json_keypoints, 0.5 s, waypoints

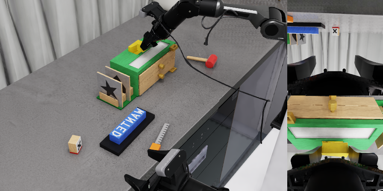R 486 -109 157, 60 6 -80, -8 100 1, 59. L 184 303 105, 99 2 -14, -2 100 -3, 89. Camera -188 752 806, 49 -60 -63, -78 -63 0
{"right": {"points": [413.8, -115.7, 252.1, 489.4, -148.5, 156.2, 483.0, -69.5, 156.9]}, "left": {"points": [64.7, 301.3, 121.4, 182.4, 357.6, 103.4, 184.7, 249.1, 106.7]}}

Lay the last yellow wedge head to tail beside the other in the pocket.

{"right": {"points": [426.7, -119.9, 258.2, 505.0, -132.6, 166.2, 502.7, -94.6, 166.9]}, "left": {"points": [64.7, 301.2, 121.5, 182.4, 357.5, 103.5, 184.7, 249.0, 106.9]}}
